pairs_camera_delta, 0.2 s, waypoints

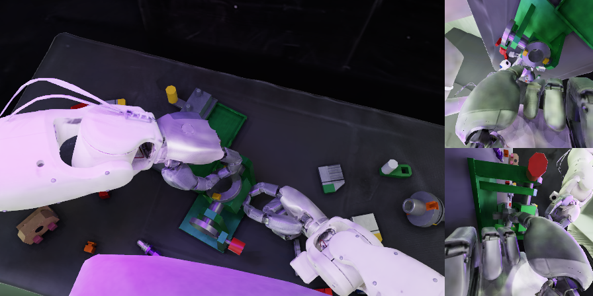R 40 110 735, -98 1 21, -18 42 -89, 0, tips -35 -93 188, -35 -95 192, -21 -75 99, -2 -79 92, 15 -87 82. L -2 54 651, 30 54 78, 68 -70 22, 0, tips -37 93 188, -38 98 190, -20 75 102, 0 77 95, 19 83 84. Camera 796, 0 -40 -92

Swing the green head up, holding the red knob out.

R: position x=-2 y=+1 z=+3 rotation rx=-0.2 ry=+0.1 rz=+0.0 index index_x=+0 index_y=+0 index_z=+0 | L: position x=+0 y=+0 z=+0 rotation rx=+0.1 ry=-0.1 rz=-0.1 thumb thumb_x=+0 thumb_y=+0 thumb_z=+0 index index_x=+0 index_y=+0 index_z=+0
